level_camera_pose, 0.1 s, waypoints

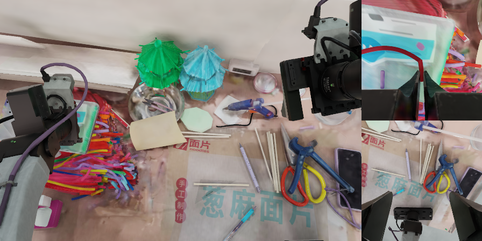R 242 495 251, -11 89 44, 98 2 22, 87. L -266 672 277, 0 76 65, 100 1 0, 5. Camera 798, 0 91 41, 100 0 0
R561624313489589544598502522087 L433668319500576565600501500005

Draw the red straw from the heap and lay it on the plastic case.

L433669321501575566600501498018
